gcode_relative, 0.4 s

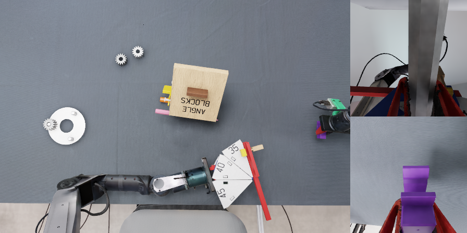R 316 -487 74, -28 16 -95, -10 -99 -13, 20. L 208 -165 103, 24 -97 0, 97 24 0, 24. Camera 279 0 995, 11 1 -99, -2 -100 -1

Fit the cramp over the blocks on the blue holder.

T1 G91 G1 X34.4 Y78.4 Z26.4 A5.0 B-9.6 C28.8 S0.0
T2 G91 G1 X0.0 Y0.0 Z0.0 A0.0 B0.0 C0.0 S0.1
